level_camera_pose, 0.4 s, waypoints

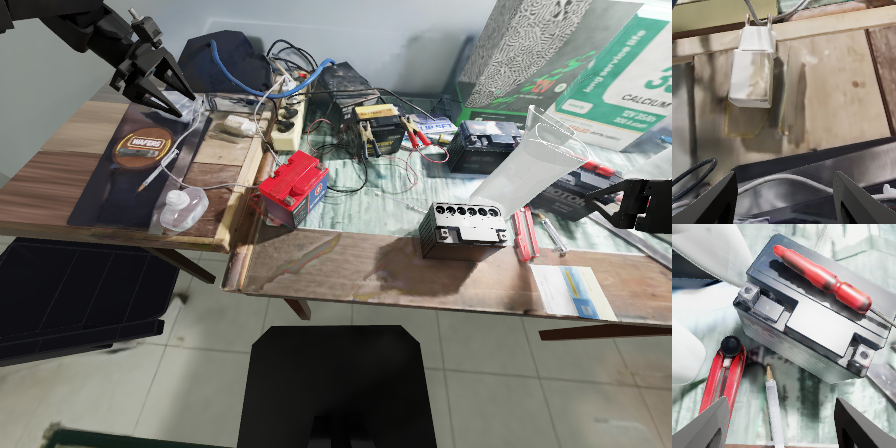R 440 283 208, 6 75 66, 100 -5 -3, 56. L -305 294 441, 58 81 -9, -22 5 -97, 52. Base. Camera 399, 2 87 49, 100 -2 0
R610571302506575566600495497056 L424573360558581491478505403052 B500500500

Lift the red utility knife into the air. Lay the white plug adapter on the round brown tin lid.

R601574299515572568598499480057 L431576364561578487472506404053
